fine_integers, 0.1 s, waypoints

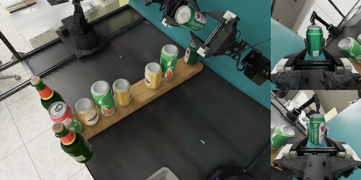R 250 -13 293, -4 100 7, 59 -4 81, 63. L 252 29 294, -20 -98 7, -58 6 -81, 63. Camera -245 -313 699, 32 45 -83, 79 -62 -3
24999,-1341,29294,-5469,-17829,-18946,6285,25225,2884,29363,3783,-17713,17855,6320

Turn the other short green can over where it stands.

24033,-945,27829,-10441,-12514,-14775,5033,24489,3122,27853,9135,-12971,13632,5005
